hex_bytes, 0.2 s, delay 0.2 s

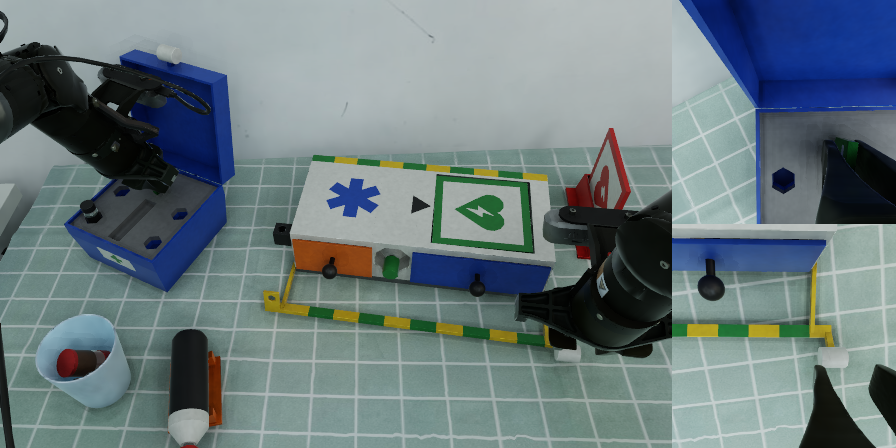R 215 492 280, 4 97 25, 99 0 -17, 32. L -243 472 502, 21 91 37, 87 1 -50, 15. Camera 557, -3 75 66, 100 4 0

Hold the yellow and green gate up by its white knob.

7FC800841800800800AB0800800800800800800FFF
